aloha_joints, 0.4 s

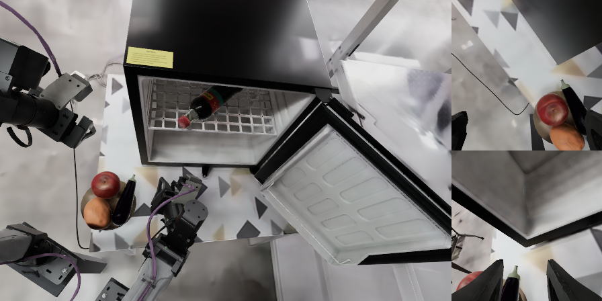R joints -1 68 25 12 -42 15, 314 -44 160, 65 65 -39, 40 -73 -56, 34. L joints 12 75 90 -78 7 12, 281 190 311, 48 -2 -88, -3 -100 1, 90. Camera 115 -163 871, 48 4 -88, 47 -85 22
[0.211, 1.303, 1.579, -1.356, 0.119, 0.209, 1.00, -0.015, 1.190, 0.431, 0.212, -0.726, 0.265, 0.38]

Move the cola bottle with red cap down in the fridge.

[0.211, 1.303, 1.579, -1.356, 0.119, 0.209, 1.00, -0.096, 1.122, 0.607, 0.080, -0.904, 0.721, 0.45]
